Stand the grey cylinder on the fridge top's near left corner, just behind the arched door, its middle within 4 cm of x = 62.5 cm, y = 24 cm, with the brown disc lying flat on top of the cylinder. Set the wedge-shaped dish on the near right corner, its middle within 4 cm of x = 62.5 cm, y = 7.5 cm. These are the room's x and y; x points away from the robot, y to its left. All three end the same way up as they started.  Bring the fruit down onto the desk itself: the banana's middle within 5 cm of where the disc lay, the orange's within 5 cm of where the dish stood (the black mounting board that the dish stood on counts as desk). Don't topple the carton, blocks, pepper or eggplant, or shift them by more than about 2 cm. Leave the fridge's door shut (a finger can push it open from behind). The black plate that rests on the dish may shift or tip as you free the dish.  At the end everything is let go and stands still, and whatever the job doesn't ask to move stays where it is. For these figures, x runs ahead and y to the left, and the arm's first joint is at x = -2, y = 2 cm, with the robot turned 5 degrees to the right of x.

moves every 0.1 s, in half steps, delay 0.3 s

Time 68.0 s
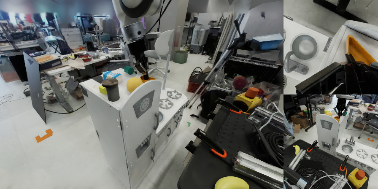C535 R508562374530594486473494404002e589460329

R494500501512500499499
R496500499510500498499
R500496498506500499499
R502494500
R504496501
R507496502
R504498501
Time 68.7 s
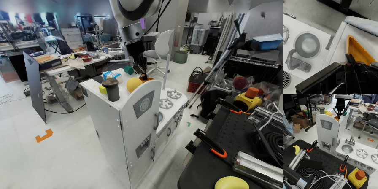C535 R507562374530595490473499404002e588460328

hold
hold
hold
hold
R500500498498500500523
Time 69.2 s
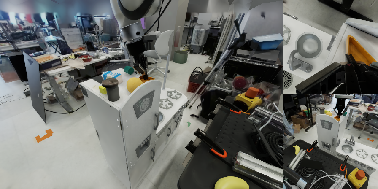C535 R507562374531595491473500404002e589459327

R500500498498500500523
R500500498498500500519
R500500498498500500510
hold
hold
R497500497
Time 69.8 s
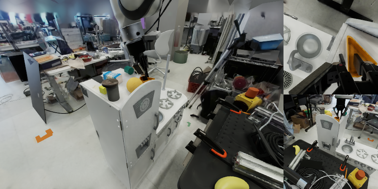C535 R508562374531595491473500404024e589459327

R497500497
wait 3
R500468498
R499434496
R495400487501502504500
R490374478502502508500
R480392451504504516500
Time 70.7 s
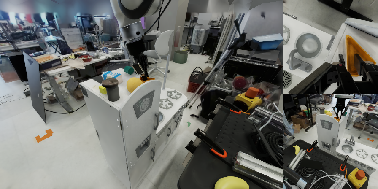C535 R507561374530595491473499404025e589458327

R476422428507506521500
R468470403509510527540
R465506389511512528540
R476520403510510524540
R487522421509510520540
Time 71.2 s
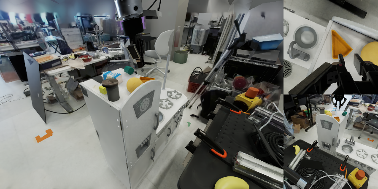C535 R501543368520598492472498404026e593449322

R501512452508508515540
R506502474507508511530
R510496489503506505521
R507492496503506503511
R506492499
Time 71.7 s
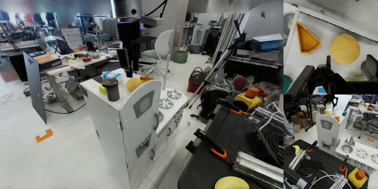C535 R494547352506600497469499405070e598440316

R502494500
R502494500
R502494500
R502494500
R502496500
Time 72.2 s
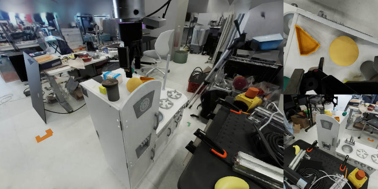C535 R495546352505600498468499405087e599438315

hold
hold
hold
hold
hold
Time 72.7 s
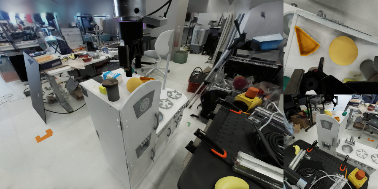C535 R495546351504600498467499406087e600437314

R499536502
R497570503
R496588501
R494594501
R490574502
R488552503
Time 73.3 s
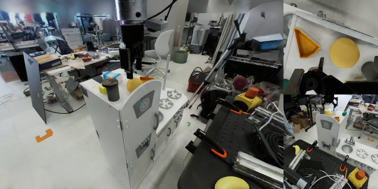C535 R496549351503600498466499406087e599438315

R487528505
R487514505506496499500
R487510507506496499460
R487508507506496499460
R489510507506496499460
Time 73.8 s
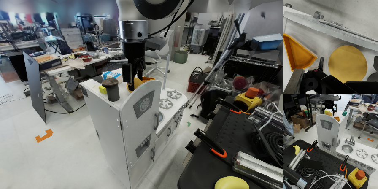C535 R496560351503600495465497406087e597441318

R489510507506496499460
R489510507504498499460
R491508504502500500460
R491506504500500500460
R493506504500500500460
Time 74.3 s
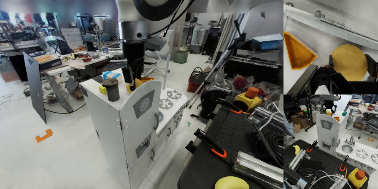C535 R496560351503600497467499406058e597441318

R495506503
R497506503
R500506500
R502504500
R504472499
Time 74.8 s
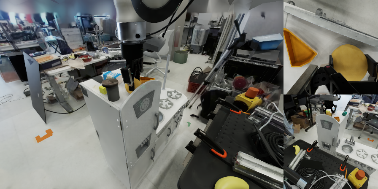C535 R495560352503600498467500406058e596442318

R503438497
R509400494
R514368488
R522366480
R530378472
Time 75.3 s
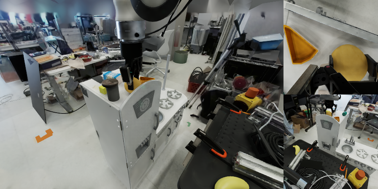C535 R494559353502600499466500406058e596442317

R532412472495496497490
R533440474493496498490
R532464478493496498490
R530474480491494498490
R528478481493494498490
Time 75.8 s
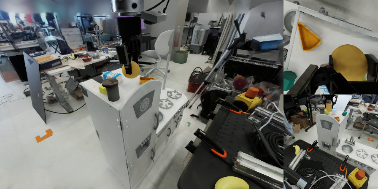C535 R493542352503600501465502406058e599437313

R528478479493494498490
R526476479493494498490
R526476479493494498490
R524478482496496499490
R520482489
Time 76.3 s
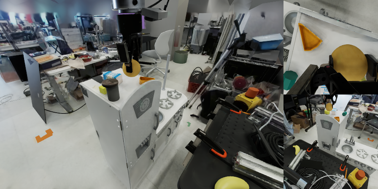C535 R494541352503600500465502406058e600436312

R515488492
R507496496
hold
R498504500
R495504503
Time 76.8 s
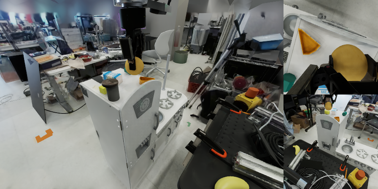C535 R497538350504600498467500406058e602433311

R495502503
R493502504
R492502502
R492502502
R492502502
R492502502
R492502502
R530502489
R569502477
R622506460500500498490
R667502449501500496490
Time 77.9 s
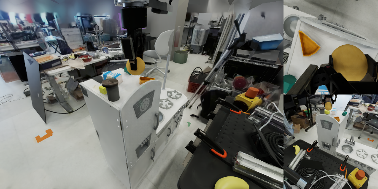C535 R498538349504600498467500406058e604432310

R696504442502500493490
R711508438504500493490
R713516438506498490490
R714524440508498490490
R708530443508500490490
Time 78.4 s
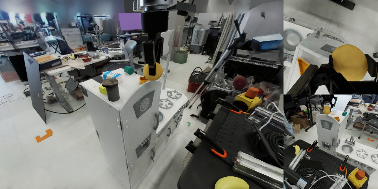C535 R517540342506600492466495406058e613425301

R703534447508500492490
R700540451506500492490
R697544454506500492490
R687552457507500494490
R676558455507500494490
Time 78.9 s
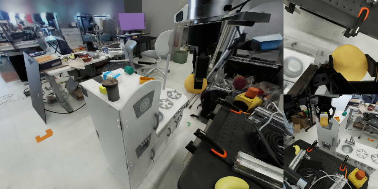C535 R550547330514599490467495406058e626417280

R647574460507500496490
R621588464508498498490
R584604473506498501490
R556614478
R532612486
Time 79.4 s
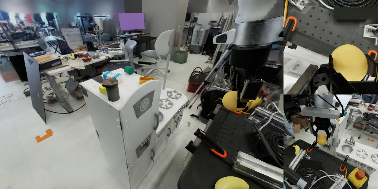C535 R581558322520597490466497406058e633416266

R516610490
R504592491
R497578488
R491554490496504501490
R486536495
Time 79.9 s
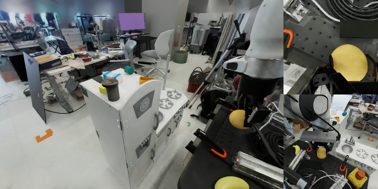C535 R591576320521598494468501405058e628417276

R488520501
R491512504
R495506505
R498504507
R499504506
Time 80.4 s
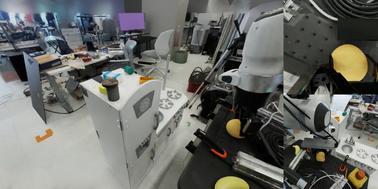C535 R590584318521597492468499405058e624419292

R499504504
R501504504
hold
hold
hold
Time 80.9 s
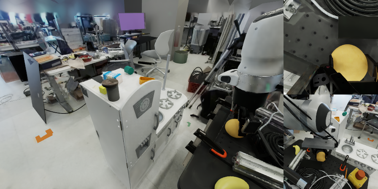C535 R590585318520598492467499406058e624419293

hold
hold
hold
R500500500500500500529
R500500500500500500529
R500500500500500500529
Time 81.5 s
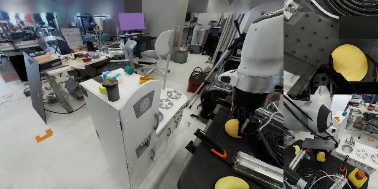C535 R590585318520598492467499406058e624419294

R500500500500500500521
R500500500500500500511
R500500500
R500500500
hold
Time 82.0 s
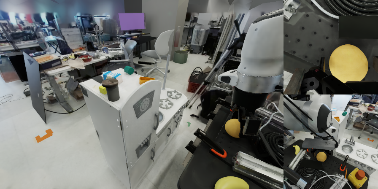C535 R590585318520598492467499406086e624419294

R500500500
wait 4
R496466501
R495434503
R489392515
R488360528503494497500
R474360543506492499500
R463372552506492499500
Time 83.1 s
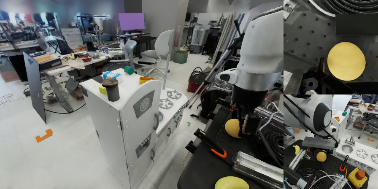C535 R589583318519598489464497407087e624419290

R464408546502494500500
R467438535
R477466516494496499500
R489480507492496500500
R498490499491494498500
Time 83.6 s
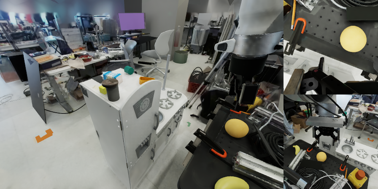C535 R583562329520598495465502406087e630416269

R503494495491494498500
R502494493493494498500
R504494491493494498500
R502494491493494498500
R502494491493494498500
